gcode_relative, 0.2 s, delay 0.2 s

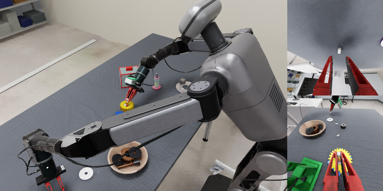R 438 64 132, 3 84 -54, 100 -3 2, 9. L 400 600 47, -39 16 -91, -39 -92 0, 29. Camera -140 808 906, 42 -66 -63, -84 -54 0

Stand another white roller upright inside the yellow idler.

T1 G91 G1 X0.7 Y-1.2 Z-1.0 A0.0 B0.0 C0.0 S0.0
T2 G91 G1 X0.0 Y0.0 Z0.0 A0.0 B0.0 C0.0 S30.2
